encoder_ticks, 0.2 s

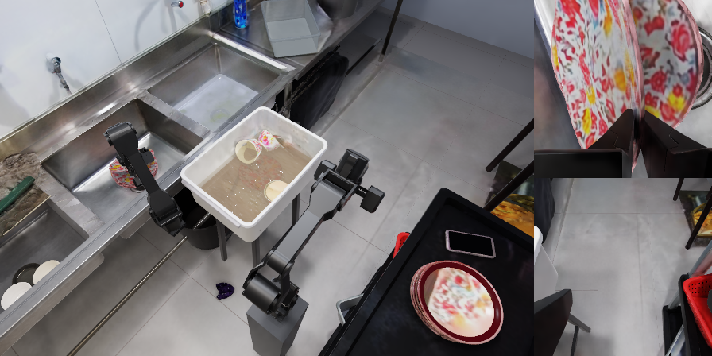R joints 0 69 74 -45 0 0, 350 -234 284, 76 -1 -65, -1 -100 0, 86. L joints 74 124 48 20 0 94, 113 631 -92, 15 53 -84, -29 -78 -55, 1. Camera -224 -353 1062, 46 34 -82, 60 -80 0
2043,2837,2888,1538,2050,2049,86,2892,3463,2589,2278,2047,3118,1

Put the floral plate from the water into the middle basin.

2043,2837,2888,1538,2050,2049,86,2893,3495,2590,2297,2049,3119,0
